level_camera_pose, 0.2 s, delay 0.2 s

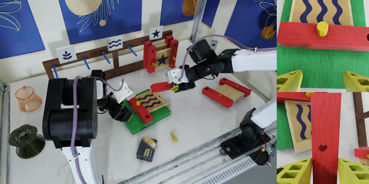R 142 559 611, -65 72 25, -29 -54 79, 33. L -50 637 528, 55 77 31, 56 -7 -83, 54. Camera 693, 0 70 71, 100 0 0
R536640403435572525471446579033 L488659382555577531556493417054

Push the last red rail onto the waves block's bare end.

R537642406448581525497469595000 L492660386554577535554499416055
